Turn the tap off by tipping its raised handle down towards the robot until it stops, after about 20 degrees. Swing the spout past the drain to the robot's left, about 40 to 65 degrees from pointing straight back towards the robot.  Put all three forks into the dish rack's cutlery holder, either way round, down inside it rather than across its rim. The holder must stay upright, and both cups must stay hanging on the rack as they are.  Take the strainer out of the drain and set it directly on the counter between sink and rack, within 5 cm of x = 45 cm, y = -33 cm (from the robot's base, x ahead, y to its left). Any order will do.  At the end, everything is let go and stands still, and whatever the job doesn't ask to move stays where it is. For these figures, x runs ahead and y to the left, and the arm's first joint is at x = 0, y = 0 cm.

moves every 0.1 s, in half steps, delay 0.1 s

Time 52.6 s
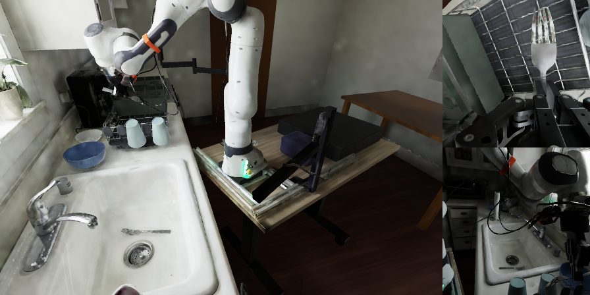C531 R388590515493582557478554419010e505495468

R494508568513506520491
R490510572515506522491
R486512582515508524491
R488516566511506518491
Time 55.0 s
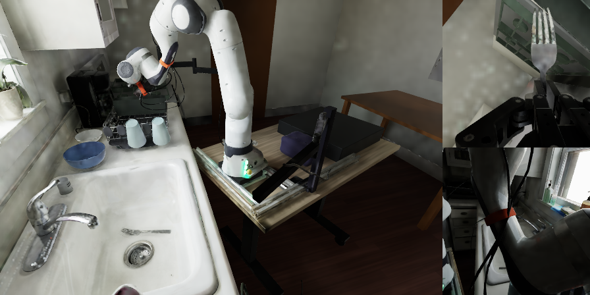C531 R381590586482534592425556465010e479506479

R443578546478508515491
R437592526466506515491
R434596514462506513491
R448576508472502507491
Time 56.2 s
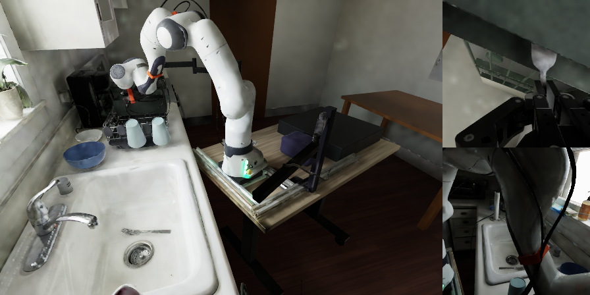C531 R368611591484554583414533462010e465519487

R476540501484496500491
R476540501484496500491
R478536503486496500491
R482530503490496500491
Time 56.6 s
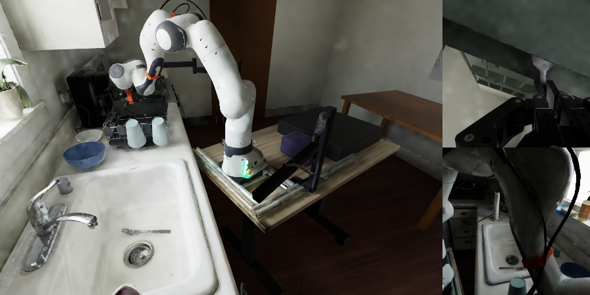C531 R366613591484558580413531461010e464520489

R484526502492496500491
R486522500492494498491
R488522500492494498491
R488520500492496498491
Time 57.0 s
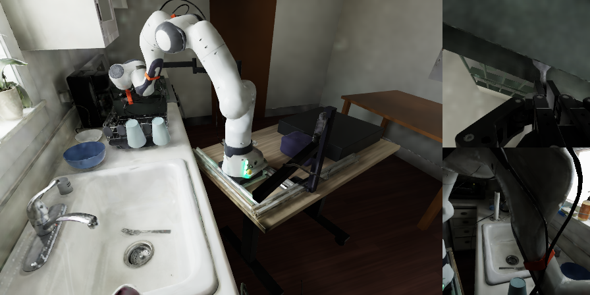C531 R365614591484558579413530460010e464521489

R492518502494496498491
R494512502
R496508502
hold
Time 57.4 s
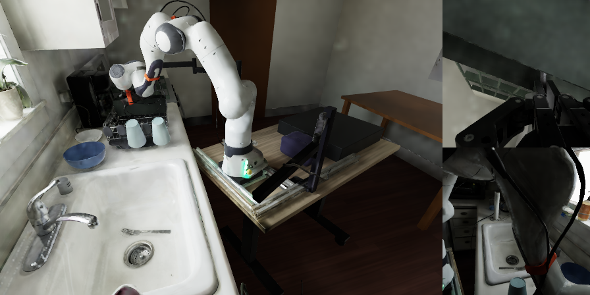C531 R364617591483561578414530458010e463522491

hold
hold
hold
hold
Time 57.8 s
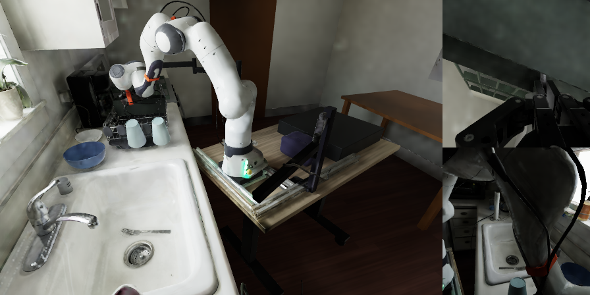C531 R364617591483561578414530458010e463522491

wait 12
R502498498500500500521
R502498498500500500521
R502498498500500500520
R502498498500500500510
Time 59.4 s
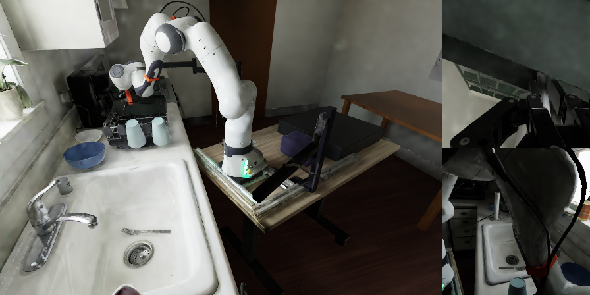C531 R364617591483561578414530458030e463522491

hold
hold
hold
hold
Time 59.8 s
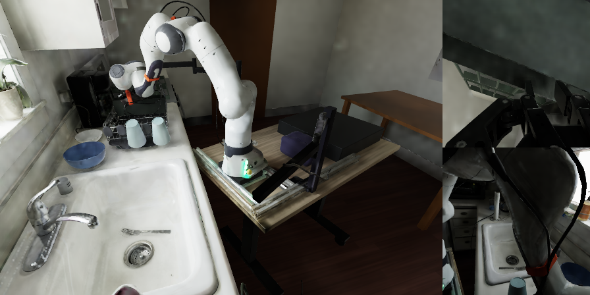C531 R364617591483561578414530458030e463522491

hold
hold
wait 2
R511476482506502502500
R519452463514502504500
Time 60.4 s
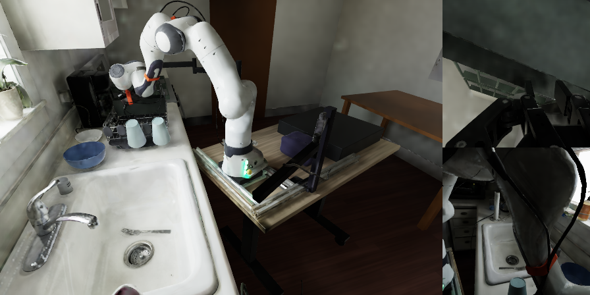C531 R364616591483561578415530458030e464521489

R530436437516498504500
R540428415514496502500
R545442403502492496500
R549458401494490492500
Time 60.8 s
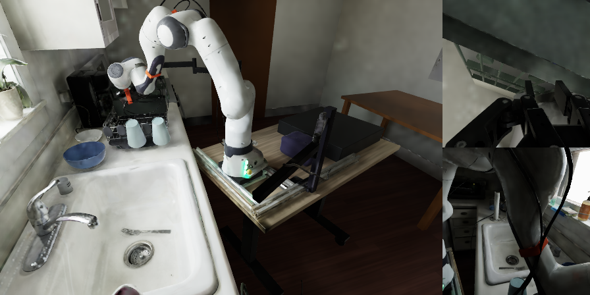C531 R366608581480556581416532457030e469515484

R551470404490488488500
R544482429492490488500
R542484427490490488500
R540486421488490486500
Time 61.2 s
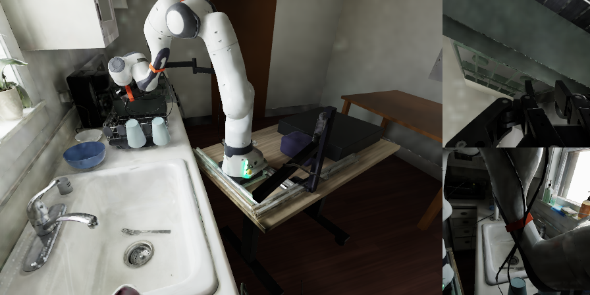C531 R372604568478560577420534450030e478507479

R539484411486488484500
R532484425488490486500
R532482423490490486500
R534482421488488486500
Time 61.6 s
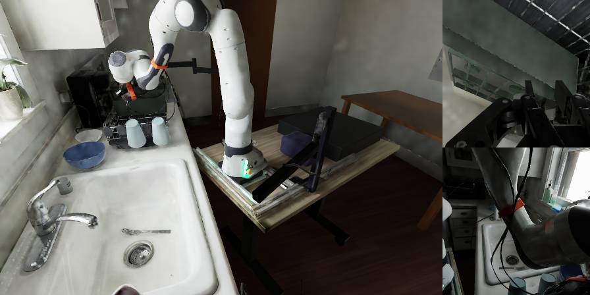C531 R376603556477567571425535443030e486502476

R535484413488486484500
R532484429490490486500
R532484427490490486500
R532486423488488486500
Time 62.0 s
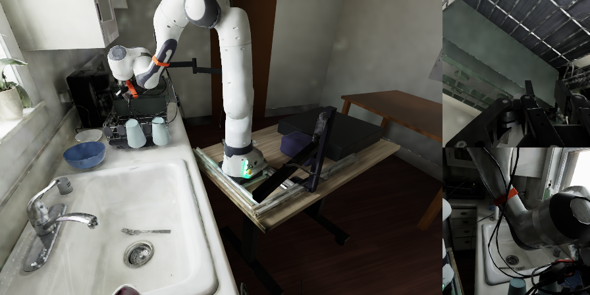C531 R380602544478573564431535436030e493499474

R534486415488486484500
R528486431490488488500
R528486429492490490500
R528488425492490490500
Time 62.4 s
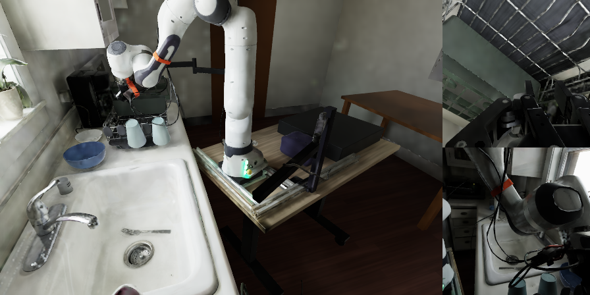C531 R384601532478578558438535430030e500497472

R530490417492490488500
R524490431494492490500
R524490429494492492500
R524492427494490492500
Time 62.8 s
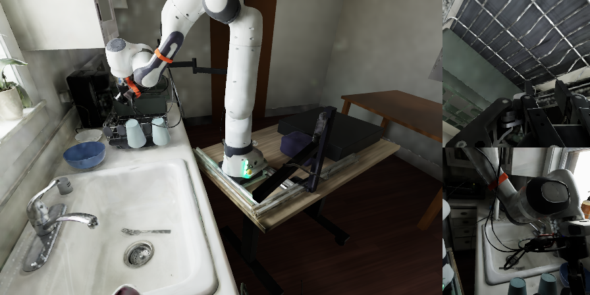C531 R388601520479582553443535425030e505496470

R526494417494490490500
R520494433496492492500
R520494431496492492500
R522496427496492492500
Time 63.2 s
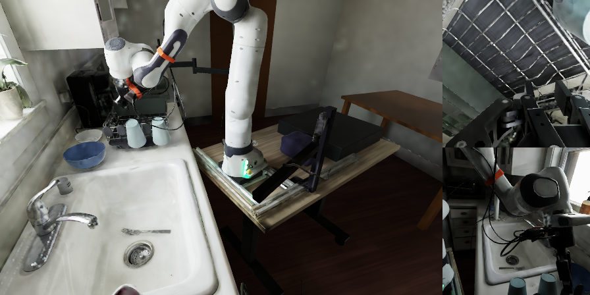C531 R391602509480585550449534421030e510495468

R524498419494492492500
R518496433496494494500
R518496431496492494500
R518498429496492494500
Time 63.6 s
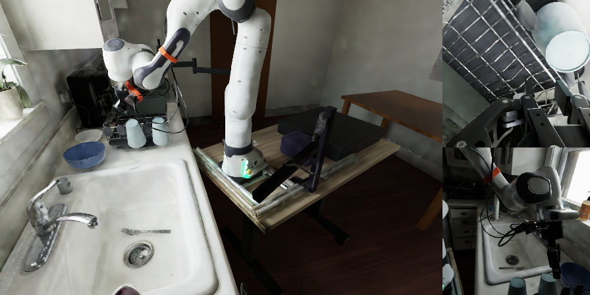C531 R395604497481587546454533418030e513495467

R520500419494490492500
R516496434496492494500
R516496432496492494500
R516498428496492492500
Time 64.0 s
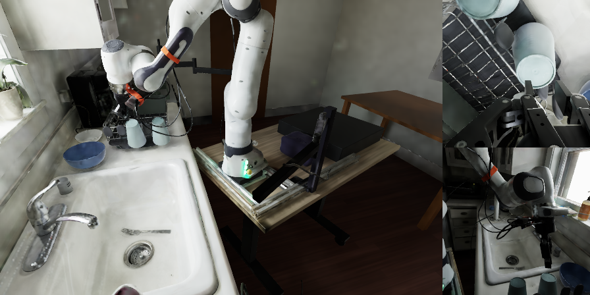C531 R398606485482589542459532415030e515494466

R518500417494492492500
R512496434496494494500
R512496432496494494500
R514498428496492492500
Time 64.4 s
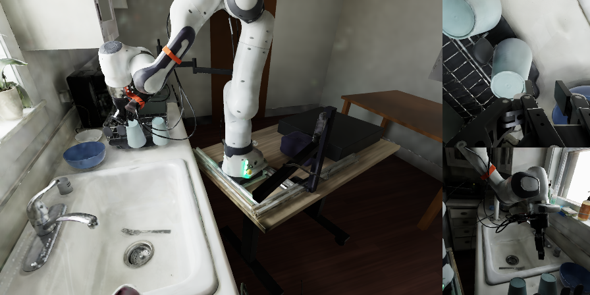C531 R401607473484591539464531412030e517494466

R518500417494492492500
R512498432496492494500
R512498430496492494500
R514500428494492494500
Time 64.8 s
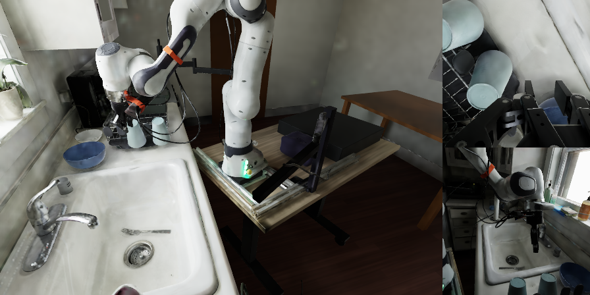C531 R404609462485592535469530410030e517494465

R516500418494492492500
R510498432496494494500
R510504430496492492500
R508508426494492492500
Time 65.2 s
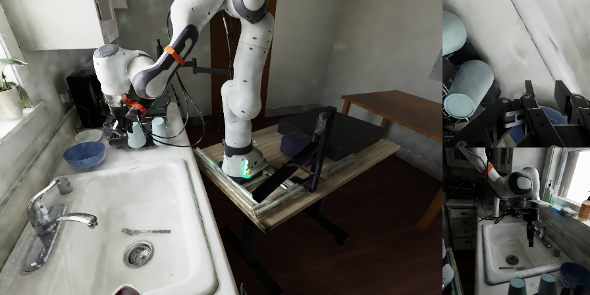C531 R408610450487594532475528407030e517494464

R510516416492490490500
R504514430494492492500
R502524428496492492500
R500532426494492490500
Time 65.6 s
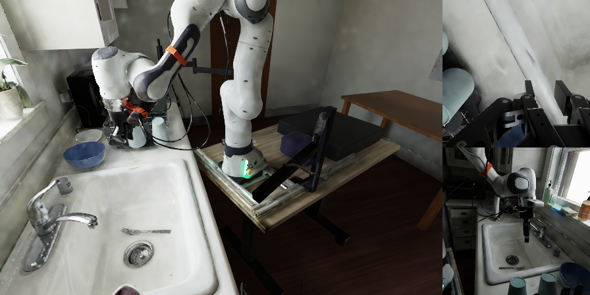C531 R412613440489595528480525405030e516494463

R500540416494490490500
R492534426494492492500
R486540424492492492500
R482548423492492492500
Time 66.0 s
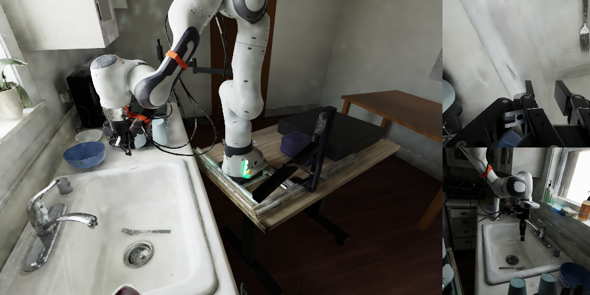C531 R416618430492596525486524404030e513495461

R481556415490490490500
R480548427492492492500
R478556427492492492500
R476562427492492492500
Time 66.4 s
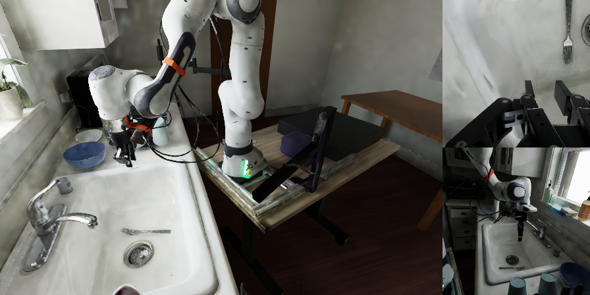C531 R418626421495598522492521403030e506496458

R478570423490490492500
R478560433492492492500
R476568435490492492500
R476574435490492492500
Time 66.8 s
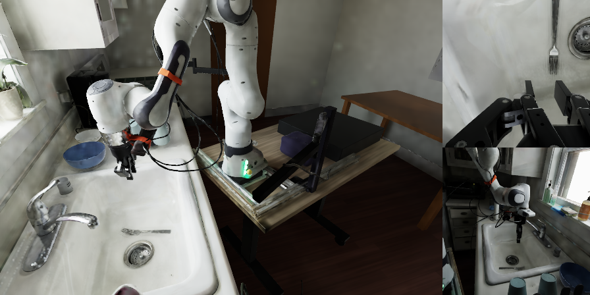C531 R419635414498598518498518402030e499498454

R476584433490490492500
R476572441492492492500
R476576441492492492500
R474580439490492492500
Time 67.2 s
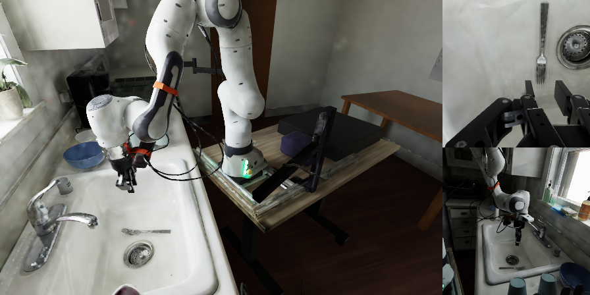C531 R420645408501599515503515401030e490501449

R474588435490492492500
R476576443490494492500
R476582441490494492500
R476586439490494492500
